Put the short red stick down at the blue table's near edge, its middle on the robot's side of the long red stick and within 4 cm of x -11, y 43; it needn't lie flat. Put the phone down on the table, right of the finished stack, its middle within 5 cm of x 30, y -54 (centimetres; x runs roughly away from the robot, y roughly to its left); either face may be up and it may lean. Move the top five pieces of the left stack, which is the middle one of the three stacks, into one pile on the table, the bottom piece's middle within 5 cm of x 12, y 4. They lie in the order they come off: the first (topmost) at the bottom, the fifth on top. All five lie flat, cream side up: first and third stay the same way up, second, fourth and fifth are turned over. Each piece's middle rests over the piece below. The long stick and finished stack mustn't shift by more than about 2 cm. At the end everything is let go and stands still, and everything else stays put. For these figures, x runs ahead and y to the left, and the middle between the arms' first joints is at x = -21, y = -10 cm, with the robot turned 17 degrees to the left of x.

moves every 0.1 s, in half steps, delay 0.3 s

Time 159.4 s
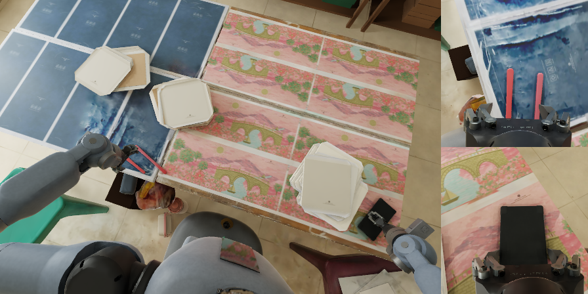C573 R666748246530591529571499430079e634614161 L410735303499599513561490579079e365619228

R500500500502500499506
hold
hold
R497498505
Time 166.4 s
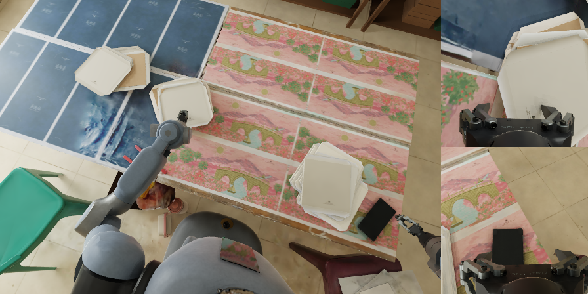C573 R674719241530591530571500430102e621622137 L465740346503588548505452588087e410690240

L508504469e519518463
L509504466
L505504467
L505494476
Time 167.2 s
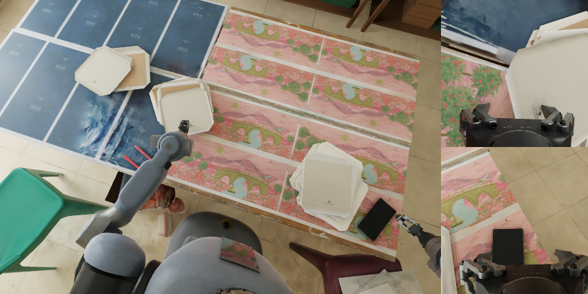C573 R674719241530591530571500430102e621622137 L467740336503588546506453588087e411692229

L499482511541500497500e526504397
L498486509539500497500e535502398
L498490509537500498500
L493488512539500499500
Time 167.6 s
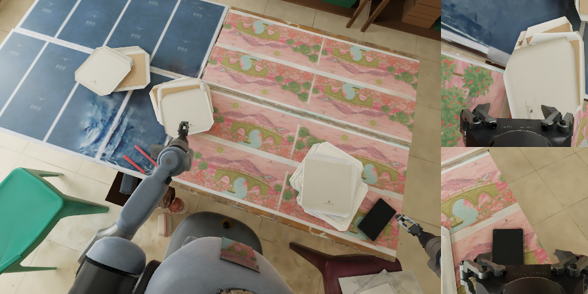C573 R674719241530591530571500430102e621622137 L467737338504575566505434575087e414693215

L494492508537500498500
L496502501518498499500
L496504499
L499494504
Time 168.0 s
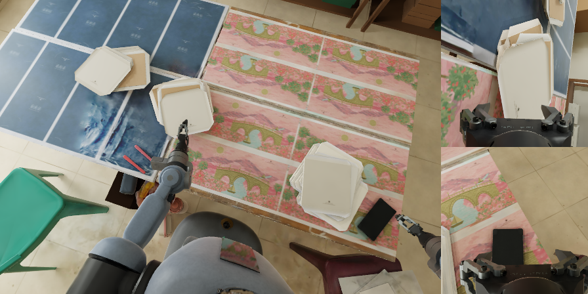C573 R674719241530591530571500430102e621622137 L467733341506552585503415552087e419693199

L499492504
L499494504
L499494504
L501494504
L501494504
L499494504
L499494504
L499494504
L499494504
L499494504
L501494504
L501496502
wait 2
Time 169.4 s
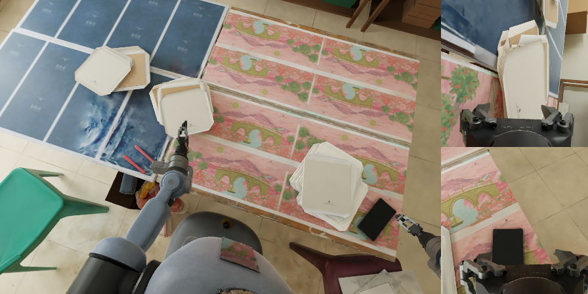C573 R674719241530591530571500430102e621622137 L466734341505548588503412548087e420692195

L497496505516500499460
L494496508533500499460
L493516496533500499460
L494518493533500499460e496496493
L496514495524500497460e485496506
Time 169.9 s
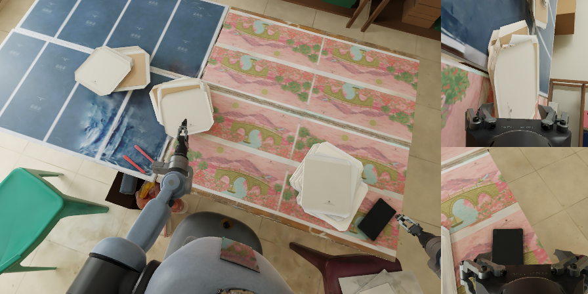C573 R674719241530591530571500430102e621622137 L466731343505542591502409542076e420692194

L499514496515502500467
L500498500508500500484
L502498499
L501482498e473492508
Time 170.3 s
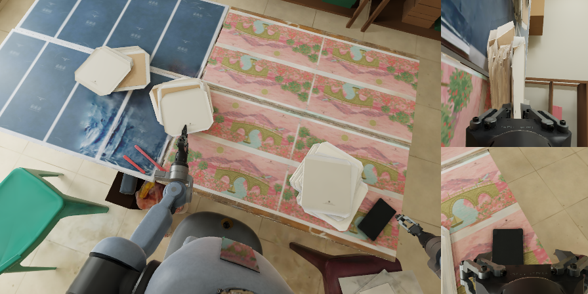C573 R674719241530591530571500430102e621622137 L465732342506517598501402517010e421691192

L501464498e465488508
L501436498
L503420497
L504436501
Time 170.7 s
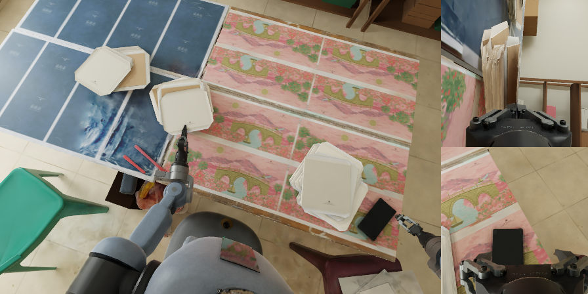C573 R674719241530591530571500430102e621622137 L465728343505515599500401515003e419691192

L501472502
hold
hold
hold
